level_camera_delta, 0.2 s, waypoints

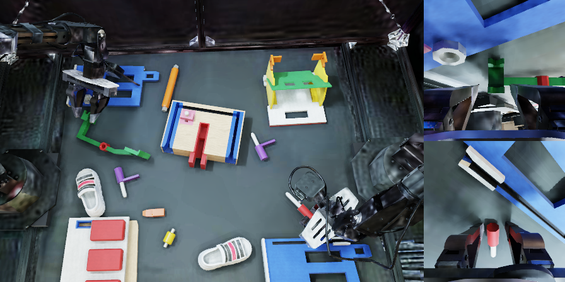R 228 822 147, -23 94 24, -75 -2 -67, 31. L -349 798 413, -22 69 -69, 90 -12 -41, 38. Camera 837, -1 92 39, 100 1 0

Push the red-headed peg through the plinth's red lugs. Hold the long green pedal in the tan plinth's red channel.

R499498501499500501501 L501502498500501500499
